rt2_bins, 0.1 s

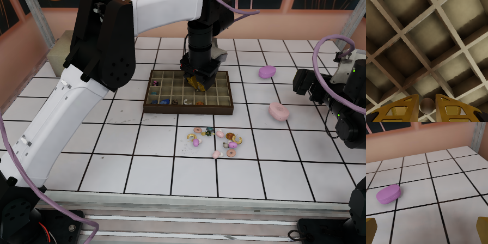R 362 -337 101, 97 -11 -22, -13 -98 -11, 93. L 395 -25 47, 7 -5 -100, -58 -82 0, 11. Camera -151 4 468, 69 3 -72, 3 -100 -1

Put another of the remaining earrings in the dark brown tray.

0 128 128 128 128 128 128 0 129 128 128 128 128 128 231
